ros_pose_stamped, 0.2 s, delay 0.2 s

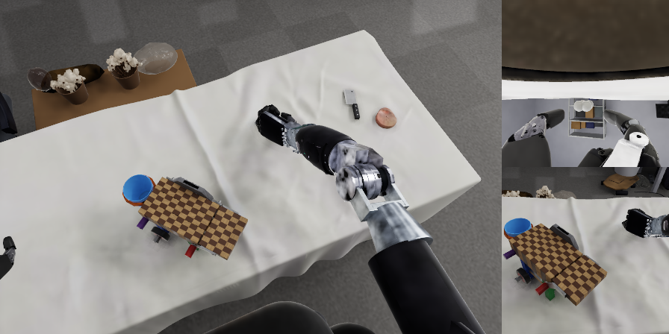R 595 -279 17, 86 -28 -42, 30 95 0, 45, tips 28 6 146, 17 73 142, 2 26 75, -14 30 76, -32 34 79. L 474 378 134, 79 -13 -60, 61 5 79, 33, tips -16 20 141, -5 77 137, 6 33 70, 22 35 69, 39 39 70. Camera 125 -7 764, 41 -18 -89, -39 -92 1
right_pose: {position: {x: 0.5947, y: -0.2792, z: 0.0168}, orientation: {x: 0.130, y: 0.834, z: -0.083, w: 0.530}}
right_gripper: {position: 0.0447}
right_thumb: {thumb_x: 0.0278, thumb_y: 0.0063, thumb_z: 0.1456}
right_index: {index_x: 0.0168, index_y: 0.0732, index_z: 0.1424}
right_middle: {middle_x: 0.0018, middle_y: 0.0264, middle_z: 0.0746}
right_ring: {ring_x: -0.0144, ring_y: 0.0297, ring_z: 0.0761}
right_little: {little_x: -0.0317, little_y: 0.0335, little_z: 0.0787}
left_pose: {position: {x: 0.4743, y: 0.3785, z: 0.1336}, orientation: {x: 0.638, y: 0.626, z: 0.264, w: 0.361}}
left_gripper: {position: 0.0335}
left_thumb: {thumb_x: -0.0156, thumb_y: 0.0198, thumb_z: 0.1411}
left_index: {index_x: -0.0054, index_y: 0.0766, index_z: 0.1369}
left_middle: {middle_x: 0.0057, middle_y: 0.0330, middle_z: 0.0695}
left_ring: {ring_x: 0.0221, ring_y: 0.0346, ring_z: 0.0686}
left_little: {little_x: 0.0387, little_y: 0.0388, little_z: 0.0695}

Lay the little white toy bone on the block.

right_pose: {position: {x: 0.6001, y: -0.2818, z: 0.0067}, orientation: {x: 0.132, y: 0.834, z: -0.083, w: 0.529}}
right_gripper: {position: 0.0418}
left_pose: {position: {x: 0.4743, y: 0.3784, z: 0.1335}, orientation: {x: 0.639, y: 0.626, z: 0.264, w: 0.360}}
left_gripper: {position: 0.0402}
left_thumb: {thumb_x: -0.0156, thumb_y: 0.0205, thumb_z: 0.1410}
left_index: {index_x: -0.0054, index_y: 0.0763, index_z: 0.1368}
